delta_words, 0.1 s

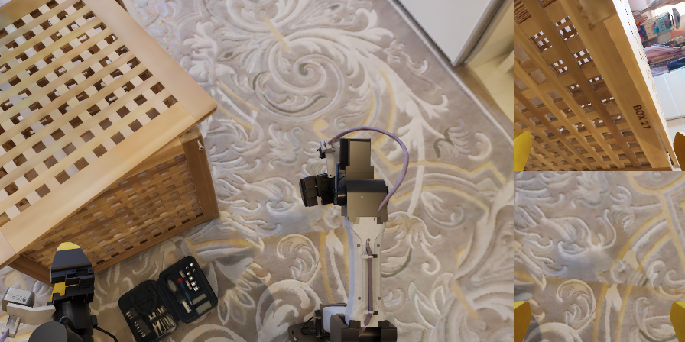R 164 983 409, -11 88 46, 98 0 22, 94. L -332 829 194, -34 19 92, 33 -89 31, 94. Camera 1293, 0 91 41, 100 0 0

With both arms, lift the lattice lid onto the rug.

L left 15 up 14 near 2 tipaway 9 ccw 6 tipright 9
